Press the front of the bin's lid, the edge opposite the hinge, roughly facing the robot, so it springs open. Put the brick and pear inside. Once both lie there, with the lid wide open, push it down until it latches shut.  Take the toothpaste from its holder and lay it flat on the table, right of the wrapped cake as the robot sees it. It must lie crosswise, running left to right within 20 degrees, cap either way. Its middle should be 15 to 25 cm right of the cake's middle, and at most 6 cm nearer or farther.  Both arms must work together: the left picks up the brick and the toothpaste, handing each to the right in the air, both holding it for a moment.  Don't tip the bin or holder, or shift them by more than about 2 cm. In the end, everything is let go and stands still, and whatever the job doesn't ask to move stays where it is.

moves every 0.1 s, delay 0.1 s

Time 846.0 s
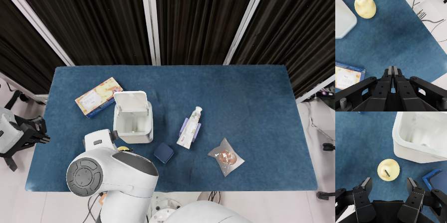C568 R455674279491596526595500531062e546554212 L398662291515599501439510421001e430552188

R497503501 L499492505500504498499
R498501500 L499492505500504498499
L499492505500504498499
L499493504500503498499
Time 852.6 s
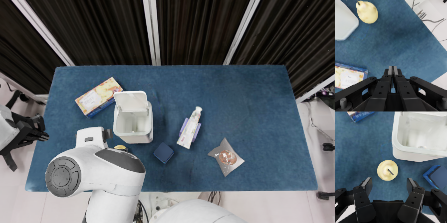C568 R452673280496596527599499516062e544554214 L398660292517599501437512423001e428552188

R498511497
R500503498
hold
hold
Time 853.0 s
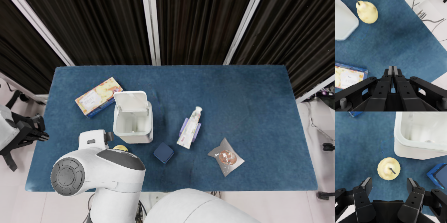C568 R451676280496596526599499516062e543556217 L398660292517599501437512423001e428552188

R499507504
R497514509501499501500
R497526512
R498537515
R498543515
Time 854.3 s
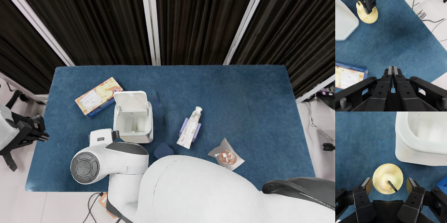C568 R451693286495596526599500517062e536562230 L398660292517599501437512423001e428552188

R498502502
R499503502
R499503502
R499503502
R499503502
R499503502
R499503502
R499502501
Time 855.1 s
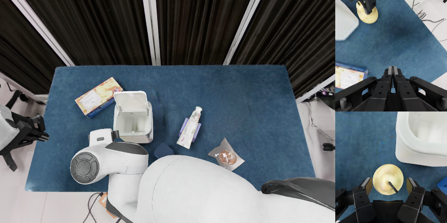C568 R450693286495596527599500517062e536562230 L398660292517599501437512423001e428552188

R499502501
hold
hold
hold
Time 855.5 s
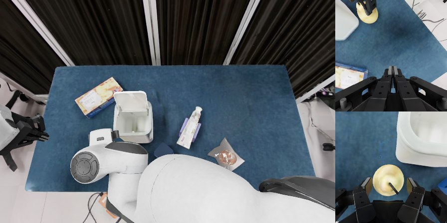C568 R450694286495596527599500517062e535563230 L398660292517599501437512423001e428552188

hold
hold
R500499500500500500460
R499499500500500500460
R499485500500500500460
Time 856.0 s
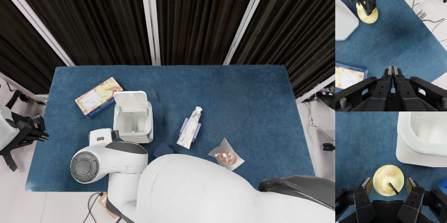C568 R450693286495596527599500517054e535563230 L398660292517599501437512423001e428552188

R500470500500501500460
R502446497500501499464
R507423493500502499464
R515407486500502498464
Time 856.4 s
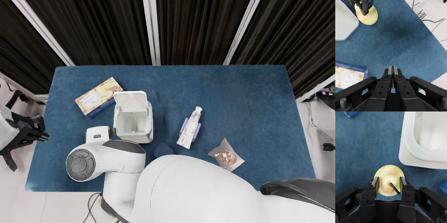C568 R447686287494596526599502515036e538560226 L398660292517599501437512423001e428552188

R523399481501502497490
R530401475501502497490
R533406471500501497490
R537412474499502497490
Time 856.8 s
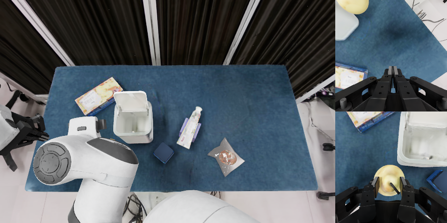C568 R448660285494596528599502512036e545554213 L398660292517599501437512423001e428552188

R539417479499502497490
R541442506498502498490
R541466532498502498490
R538501554497502499490
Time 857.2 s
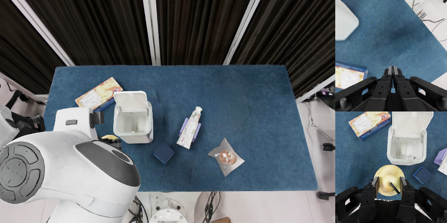C568 R456636284496595531600501509036e553551198 L398660292517599501437512423001e428552188

R533527565495502499490
R522538561495501499490
R512540556496499499490
R502533543497498499490
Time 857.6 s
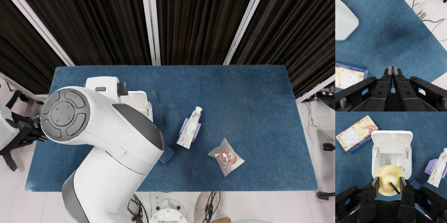C568 R467640302498595530600501504036e553551203 L398660292517599501437512423001e428552188

R497523532498497499490
R496511518498497499490
R497502508499497499490
R500497502
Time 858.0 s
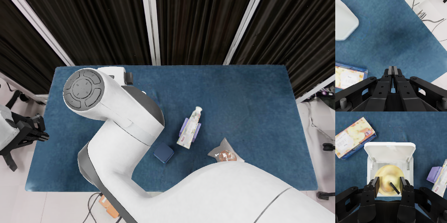C568 R466648313498596527600501504036e549553215 L398660292517599501437512423001e428552188

R502496499
R503497498
R503497497
R503498497
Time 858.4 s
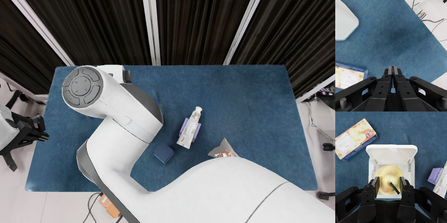C568 R466648313498596528600501504036e549554215 L398660292517599501437512423001e428552188

R503498497
R504498497
R504498497
R504498497
R504498497
R504498497
R504506496
R503514495499500499490
R503528494
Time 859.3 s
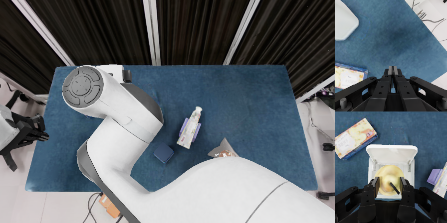C568 R466648313498596528600500506036e548554216 L398660292517599501437512423001e428552188

R502540495500502500490
R500549496
R499553497
R499552500
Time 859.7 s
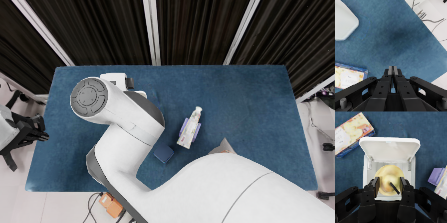C568 R467659312500596528600499506036e547555219 L398660292517599501437512423001e428552188

R499548504
R499543509
R499539513
R499534514
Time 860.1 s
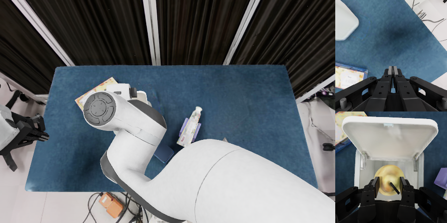C568 R467672313500596527600499506036e545558226 L398660292517599501437512423001e428552188

R498530514
R496526514
R495523514
R494520512
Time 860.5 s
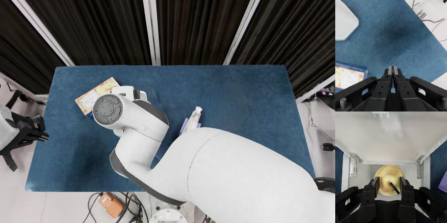C568 R468680316500596527600499506036e543561232 L398660292517599501437512423001e428552188

R494518511
R495515509
R495513508
R495509506
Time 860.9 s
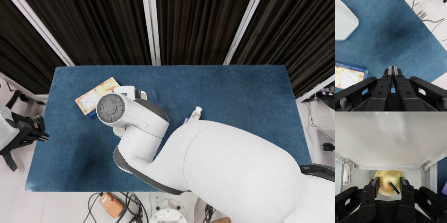C568 R468684319500596527600499506036e542563235 L398660292517599501437512423001e428552188

R495506504
R495504503
R495503502
R495503502
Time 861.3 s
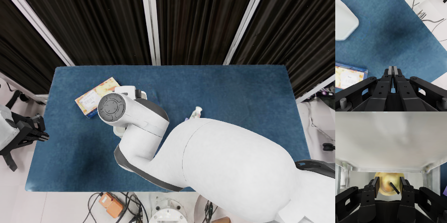C568 R468685319500596527600499506036e541564236 L398660292517599501437512423001e428552188

R495503502
R496503501
R497502501
R498501501
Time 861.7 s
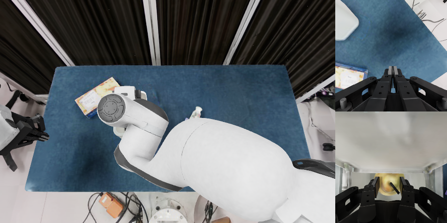C568 R467686319499596527600500504036e541564236 L398660292517599501437512423001e428552188

hold
hold
hold
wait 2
R500500500500500500514 L500501500500501500540
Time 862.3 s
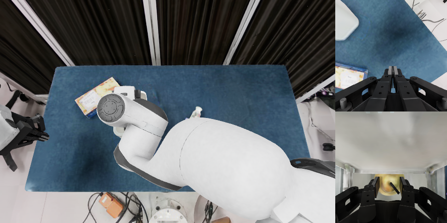C568 R466686320499596528600500504036e541564237 L398660292517599501437512423001e428552188

R500500500500500500505 L500501500499501499540
R500491497500500500505 L500501500499501499540
R500483495 L500501500499500499540
R501467490 L500500501500500499540
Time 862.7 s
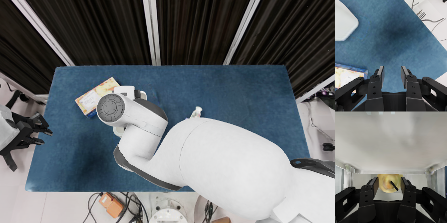C568 R466685320499596528600500504041e541564236 L398660292517599500436511424043e428552188

R503453484 L500500501500500499540
R506433475 L500499501500500499529
R509419468 L500499501500499499516
R525420465496507505500
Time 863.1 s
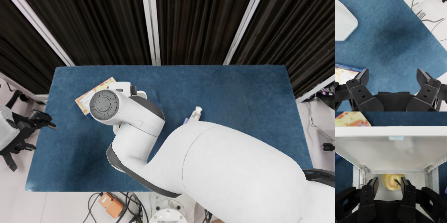C568 R463672318497596529600502503041e544560229 L398660292517599500436511424085e428552189

R540428464494514511500
R556450468492520516500
R566469471491523518500
R567482473489525518500 L515499500500499500500
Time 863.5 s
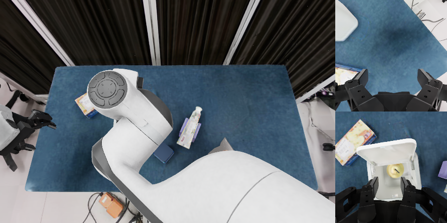C568 R471652313488596524597517484041e551553214 L398660292517599500436511424085e429552189

R564488475489525519500 L529500499
R560488477489525520500 L556501497500499502500
R557487477488525521500 L579501494500499503500
R555486476487525520500 L595501491501499503500
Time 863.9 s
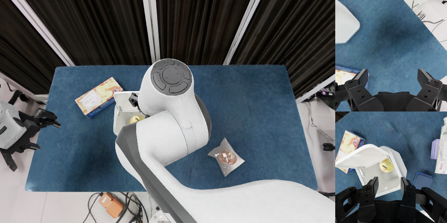C568 R488649311474595518584531455041e557551202 L407661293516599498436509424085e430552188

R554485474485525520500 L601499488503499504500
R552484472484524520500 L599498487504498504500
R551483472483524520500 L595498486505498504500
R550482472482524520500 L592499487505498503500
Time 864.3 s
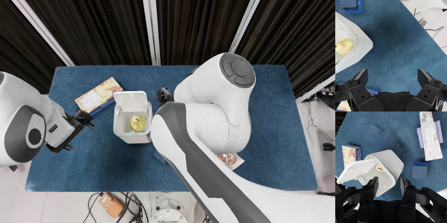C568 R501645309462592513565536433041e562550195 L432661292512599496435505424085e432553184

R548482472481524520500 L590500488505498503500
R545482473479524521500 L589501488504498504500
R543482473479524521500 L589502489504498504500
R541482474478523520500 L588507490504498504500
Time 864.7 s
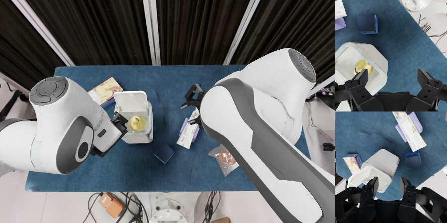C568 R520641305448585505536528411041e567551189 L463661289508600497435503424085e433553183

R540481475477522520500 L587512493503498504500
R533481477479520519500 L576533500502498504500
R527481480481517517500 L566551506501498505500
R517482484486513514500 L545563511500497504500
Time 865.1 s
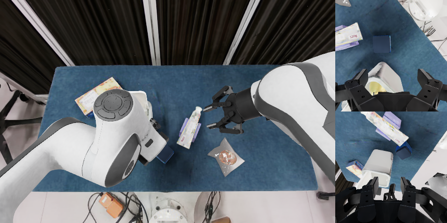C568 R533639302438578500514511402041e569551187 L484664286504600500434503425085e436552188

R509483487489509512500 L528568512499497504500
R500485490494505509500 L514557512499498503500
R494488492497502508500 L506544512501499503500
R491490493499500507500 L503523511502499503500
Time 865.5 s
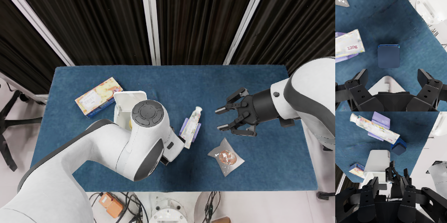C568 R539636300433574499503501400041e570551187 L493685288502600497436499423085e445551206

R490491493500500506500 L501508509504499503500
R491491494500500506500 L500498508504500502500
R491491494500500506500 L498495507505500502500
R491491494500500506500 L498495506505500502500
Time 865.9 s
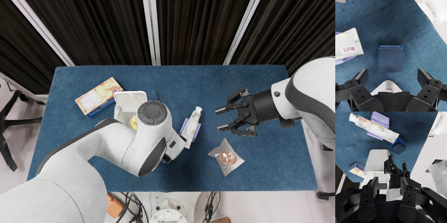C568 R539636299433574498503500400041e570551187 L494688289502600496436498423085e447551212

R491491494500499506500 L497496504505500502500
R491491494501499506500 L497496504505500502500
R491491494501499506500 L497496504505500502500
R492491494501499505500 L497496504504500502500
R492491494501499505500 L497496504504500502500
R492492494501499505500 L497496503504500502500
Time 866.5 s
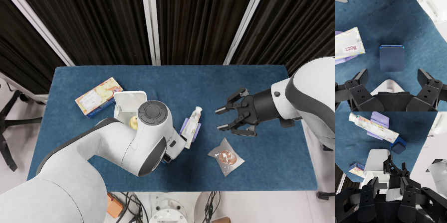C568 R538636299432574498503500400041e570551187 L494688290502600497436499423085e447551212

R492492494501499505500 L497496502504500502500
R492492494501499505500 L497497502504500502500
R492492494501499505500 L497497502503500502500
R492492494501499505500 L497497501503500502500
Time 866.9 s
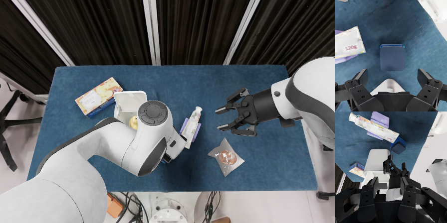C568 R538636299432574498502500400041e570551187 L494688290502600497436499423085e447551212

R493493494501499505500 L497497501503500502500
R495494495501499503500 L497497501503500502500
R497496496 L497497501503500501500
R498497497 L497497501503500501500
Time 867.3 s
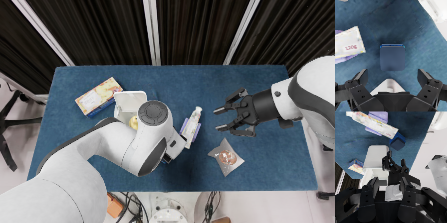C568 R537635299430571498502499400041e570551187 L494688290501600497436499423085e447551212

R498497497 L497497501503500501500
R498497497 L497497501503500501500
R498497497 L497497501503500501500
R498497497 L497497500503500502500
R499498497 L497497499
R499499497 L498498498
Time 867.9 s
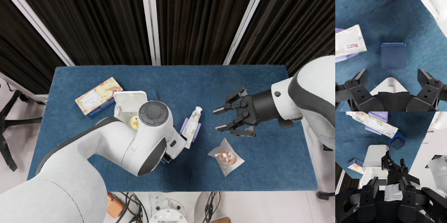C568 R536634299430571498503500400041e570551186 L494687291500600499436500423085e447551212

R500500498 L498498498
R500501498 L497498498
R500502498 L497498498
R500502498 L497498498
R500502498 L497498498
R500502498 L498498498
R500502498 L498498497
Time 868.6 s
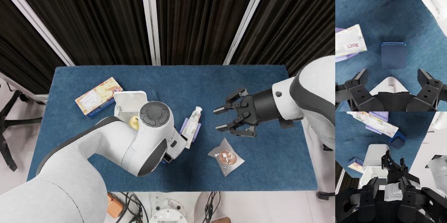C568 R537633298429571498503500400041e569551186 L494687291500600500436500423085e447551212

R500502498 L498499497
L498499497
L498500498
L498500498
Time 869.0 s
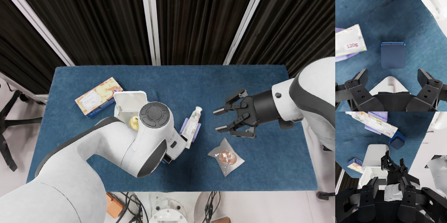C568 R536634298429571498503500400041e569551186 L494687291500600500436500423085e447551211

hold
hold
hold
hold
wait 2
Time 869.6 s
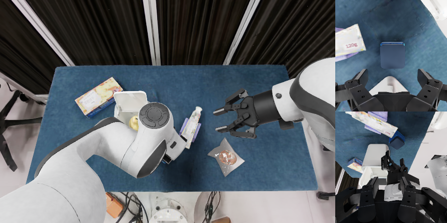C568 R536634298429571498503500400041e569551185 L494687290500600500436500423085e447551211

hold
hold
hold
hold
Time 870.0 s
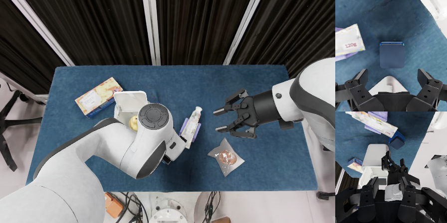C568 R536634298429571498503500400041e569551185 L493687290500600500436500423085e447551211

hold
L502510500
L502520498
L503533497
L504545497
L505552499
